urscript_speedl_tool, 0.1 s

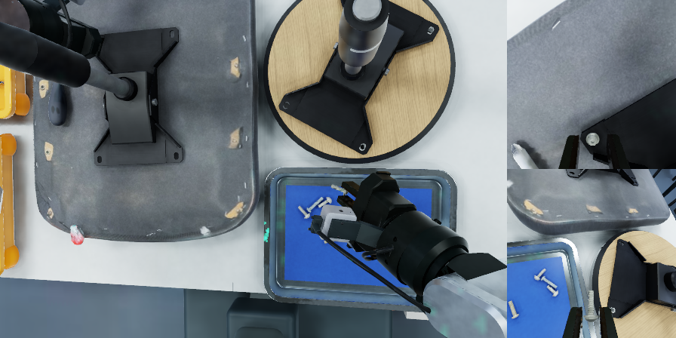R 21 706 -77, -57 73 38, 25 -29 92, 12. L -455 785 202, 14 98 16, 87 -4 -49, 24. Camera 866, -18 98 -6, 98 18 0

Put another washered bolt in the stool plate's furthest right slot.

speedl(in_tool([-0.199, 0.345, -0.025, -0.12, -0.55, -1.05]), a=5) # right
rq_move(255) # right
speedl(in_tool([0.000, 0.000, 0.000, 0.00, 0.00, 0.00]), a=5) # left
rq_move(144) # left
